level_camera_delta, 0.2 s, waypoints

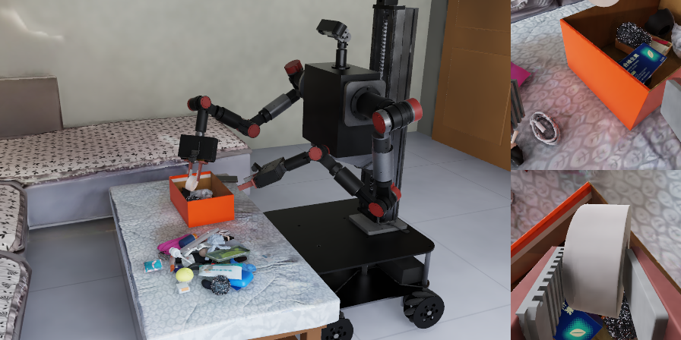R -235 693 1814, -13 90 -42, -95 0 30, 27. L -39 688 1738, -85 47 23, 26 0 96, 69. Camera 869, 0 34 94, 100 0 0

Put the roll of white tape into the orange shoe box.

R501503500500500500493 L500500500500499500499
